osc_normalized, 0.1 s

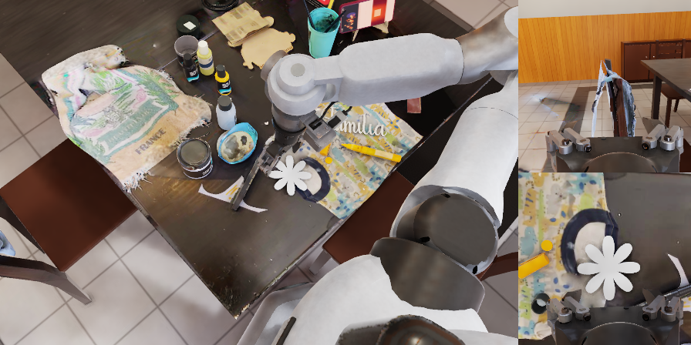R 286 -326 31, 2 8 -100, 24 97 8, 89. L 538 329 180, 93 -27 -25, -28 -96 0, 90. Camera 137 9 876, 20 -32 -93, -85 -52 0

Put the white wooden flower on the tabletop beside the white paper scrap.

[-0.002, -0.005, -0.011, -0.016, -0.005, -0.006, -1.00, 0.000, 0.000, 0.000, 0.000, 0.000, 0.000, -1.00]
